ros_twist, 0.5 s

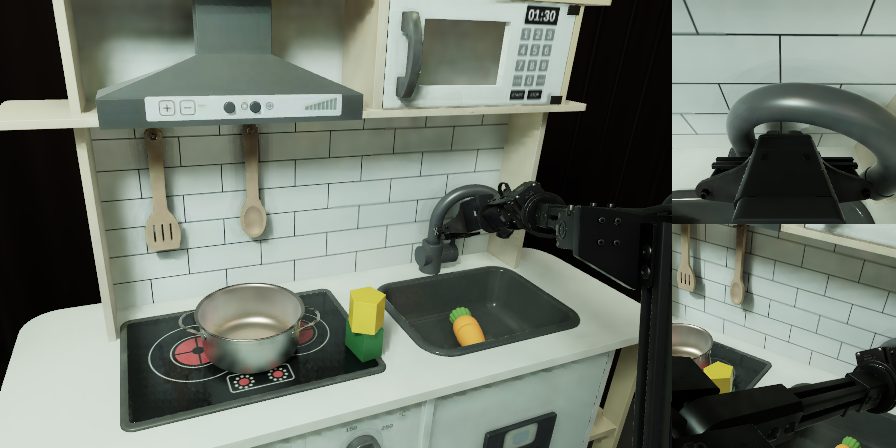R 467 -185 62, 85 -6 -53, -7 -100 0, 7. Camera -102 290 358, 84 -40 -38, -42 -91 4

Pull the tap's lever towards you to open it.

twist: {linear: {x: -0.056, y: -0.001, z: -0.032}, angular: {x: -0.02, y: -0.02, z: -0.05}}
gripper: {position: 0.005}
